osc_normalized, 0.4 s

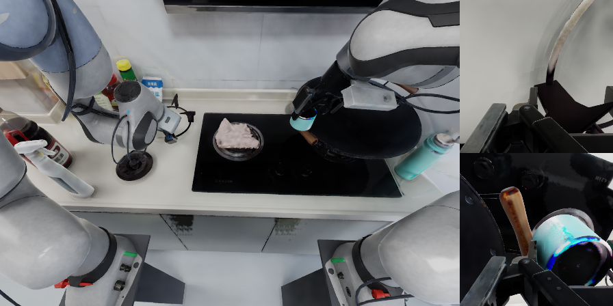R 335 -194 268, 8 34 -94, -30 90 30, 69. L 475 257 44, 42 -4 -91, 86 34 38, 67. Camera -102 -3 687, 59 3 -81, 3 -100 -1

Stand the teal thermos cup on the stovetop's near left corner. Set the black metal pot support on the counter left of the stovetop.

[-0.068, 0.532, -0.225, -0.001, -0.003, 0.119, 0.35, -0.001, -0.006, -0.055, 0.000, 0.000, 0.000, 0.38]
